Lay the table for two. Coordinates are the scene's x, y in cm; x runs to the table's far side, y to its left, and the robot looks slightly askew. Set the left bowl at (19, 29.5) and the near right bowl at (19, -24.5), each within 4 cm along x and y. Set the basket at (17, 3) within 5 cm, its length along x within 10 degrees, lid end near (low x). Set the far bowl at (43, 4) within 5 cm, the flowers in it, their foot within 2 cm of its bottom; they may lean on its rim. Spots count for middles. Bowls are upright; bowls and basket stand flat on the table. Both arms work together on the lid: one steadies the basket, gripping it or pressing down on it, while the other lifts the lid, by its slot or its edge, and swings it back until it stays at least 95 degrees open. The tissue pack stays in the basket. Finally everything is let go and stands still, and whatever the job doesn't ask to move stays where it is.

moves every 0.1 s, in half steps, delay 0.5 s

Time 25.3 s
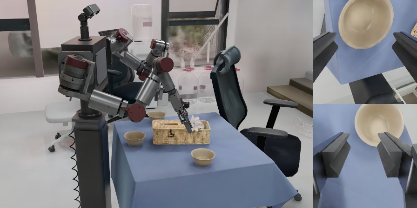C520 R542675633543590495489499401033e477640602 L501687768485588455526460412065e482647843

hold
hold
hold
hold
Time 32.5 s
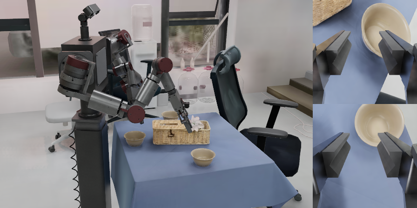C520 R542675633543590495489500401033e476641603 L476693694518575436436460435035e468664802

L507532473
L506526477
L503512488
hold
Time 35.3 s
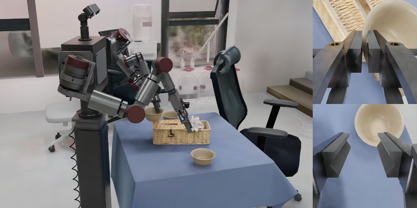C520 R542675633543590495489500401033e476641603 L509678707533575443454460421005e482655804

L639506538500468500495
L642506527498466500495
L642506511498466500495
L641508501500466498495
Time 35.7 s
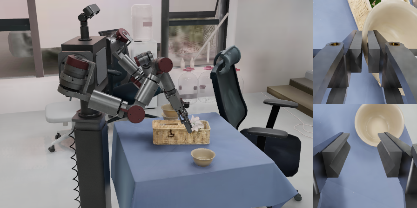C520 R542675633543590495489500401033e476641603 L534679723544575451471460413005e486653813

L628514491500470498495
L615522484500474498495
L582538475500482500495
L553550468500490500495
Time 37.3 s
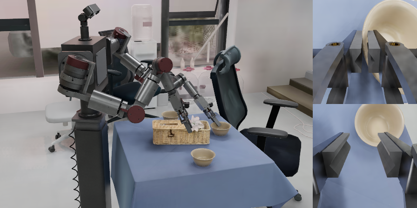C520 R542675633543590495489500401033e476641603 L593707720562575476513460409005e492641787

L486484505500500500516
L475470511
L460450520
L446436526
L433432511494500503500
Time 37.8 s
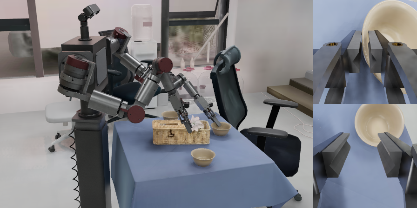C520 R542675633543590495489500401033e476641603 L593707720562575476514460410022e492641788

L425430494490500505500
L418432468483502510500
L412432447477504512500e500500498
L409434439475504513500
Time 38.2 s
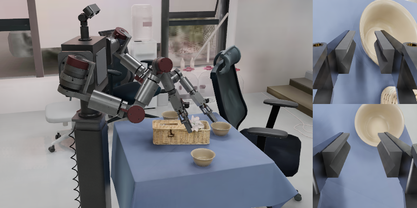C520 R542675633543590495489500401033e476641603 L584696722562575476513460409024e492644793

L409432439477504510500
L409432437477504512500
L407432435475504513500
L427448435479502510500
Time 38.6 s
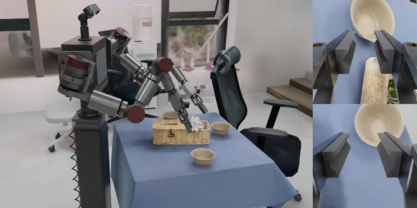C520 R542675633543590495489500401033e476641603 L567682717556575467516450415024e491646796

L445470437483504508500e500492484
L479498454490502505500e508490501
L509518475
L511514491
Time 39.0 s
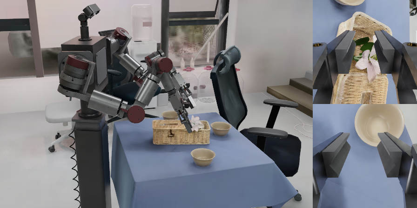C520 R542675633543590495489500401033e476641603 L548668704549573452519438424024e490646792

L502504498
hold
hold
L507512489
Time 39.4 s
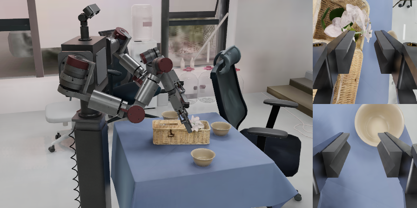C520 R542675633543590495489500401033e476641603 L542666694545571446520433429024e490645789

L514524480500502500500
L519534474
L521538470
L521536470e508490503
L521534472e512486503
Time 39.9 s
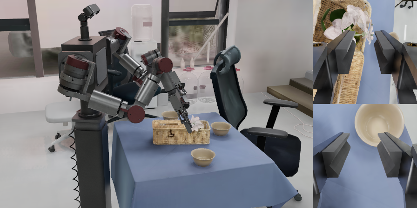C520 R542675633543590495489500401033e476641603 L543667693546571446520432429024e489645788

L522526482
L516522482
L507512489
L500502496
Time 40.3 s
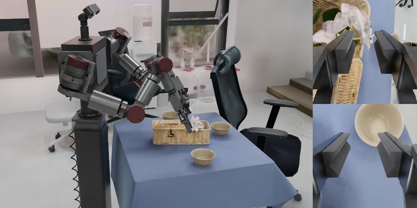C520 R542675633543590495489500401033e476641603 L546676686544571445520433429024e489645787

hold
hold
L500500500498500500476
L500500500498500500476
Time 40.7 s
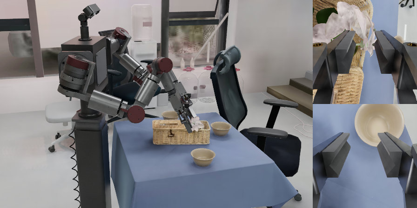C520 R542675633543590495489500401033e476641603 L551681684545571446520433429024e490643787

L500500500500500500486
L500500500500500500490
L500500500500500500490
L500500500500500500490
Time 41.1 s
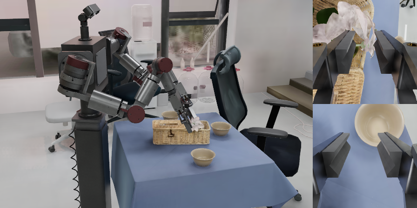C520 R542675633543590495489500401033e476641603 L551680683545571446520433429015e490643786

L500482500
L500466500
L502436498
L502416498
Re492508517 L502400498e539436492
Re490510519 L502396498e540428494
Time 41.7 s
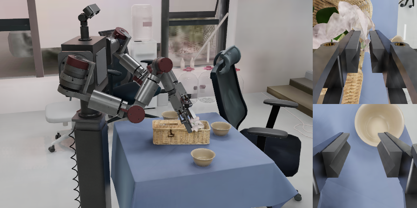C520 R542675633543590495489500401033e476641603 L551680684545571446520433428011e491642786

R498502502 L534412513500494498490
L557430522500490498490
L582464536500484498490
Re490508519 L597488542500480498490
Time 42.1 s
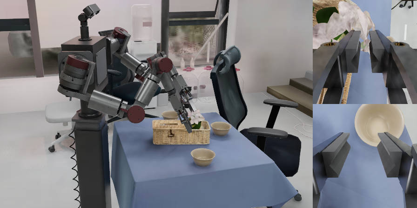C520 R542675633544590494489499401033e476641604 L550665683544571445521433429011e495635784

Re488510521 L604500547500478500490
R498502502 L603500545500478500490e515464506
L593510540500480500490e511472505
L585520539500482500490
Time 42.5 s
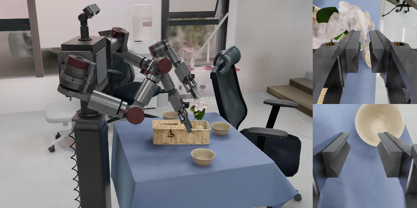C520 R542675633543590495489500401033e475642606 L560650687549570448524432431011e500624783

R506500515500498498500 L555540526500488500490
R509500531e490502537 L532552513500494500490
R518498556500494496500e489496551 L515564506
R522500578502492496500 L504568504
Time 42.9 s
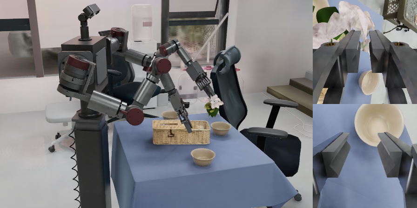C520 R542675633543590495489500401033e474643609 L581652696556571457535432435010e502619784

R528498598499490494500 L498570502
R533496607499490492500 L498572500
R534494613499488492500 L498558500
R534494611499488492500 L498546500
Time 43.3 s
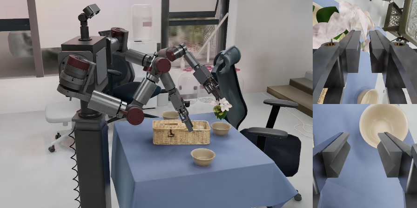C520 R544675638545589495490499400033e473642614 L590661700559570460539432438010e502621784

R535508587499492494500 L500532500
R533524563500494496500 L498524500
R522530534e487494526 L498512500
R513530513 L500506500
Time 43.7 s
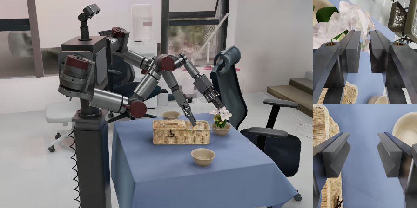C520 R551675660549587499497500400033e472638625 L590675701558571460539432438010e500627785

R508516501 Le505494508
R502504500 Le505494508
hold
hold
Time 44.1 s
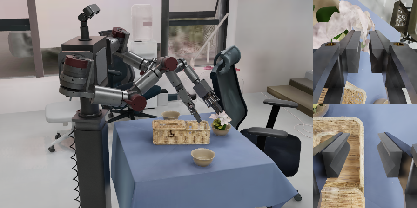C520 R558679673552585500502499400033e469633635 L590679701558571460539432438010e499629785

hold
hold
hold
hold
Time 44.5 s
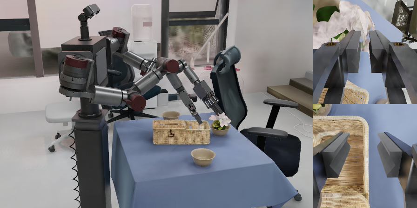C520 R559681673552585501502500400033e468633636 L590680701558571460539433437010e499629786

hold
hold
R506514499 L498498500500500500516
R514526499 L498498502500500500516
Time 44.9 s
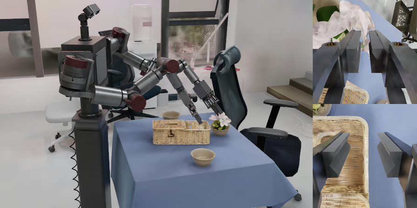C520 R559681673552585500502500400033e468633636 L590680701558571460539433437010e499629786

R520534498 L487486511500500500512
R522538498500502500500 L476472517
R522536498 L467456528
R520534500 L457446533
R516528502 L465456528
R512524503 L476470521
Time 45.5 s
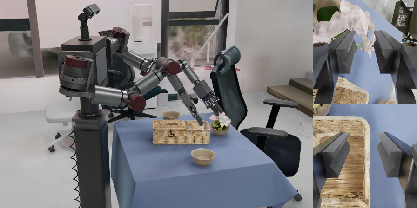C520 R561685673553585500502499400033e468633636 L589678701558571460539433437023e499629788

R506514501 L489486511
R500504502 L496496504
hold
hold
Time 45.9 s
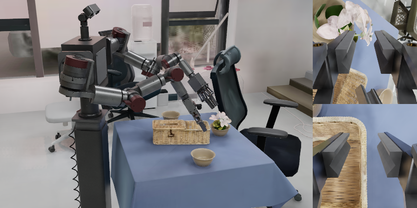C520 R566692672553585500501499400033e468632637 L581669706558571460539433437023e501630793

hold
hold
R502500500500500500467 L484498500504508498528
R500500500500500500467 L470498499508518495528
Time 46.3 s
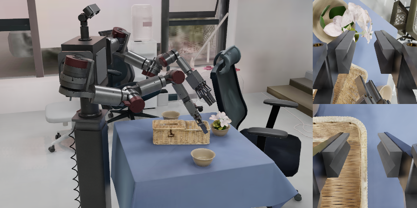C520 R567694672552585500501500400033e468631638 L579667708558571460539433437023e501630795

R498500504500496500480 L448498501514530495518
R499500506500490500495 L428496504519540494500
R497500508500482500495 L416496501521546492500
R493502511500478500495 L411496497521550490500
